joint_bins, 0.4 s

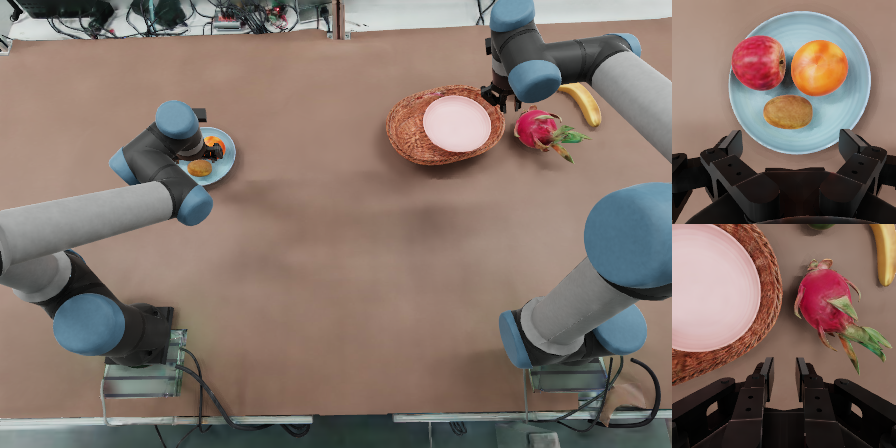R joints -172 -79 99 -107 -110 11, 523 -399 230, 0 -34 -94, -4 -94 34, 20. L joints -222 -87 131 -135 -71 -49, 448 409 122, 23 24 -94, 14 -97 -21, 85. Camera -101 4 1053, 36 3 -93, 0 -100 -3

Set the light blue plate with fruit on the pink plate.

128 128 128 127 128 128 61 128 128 128 128 128 128 254
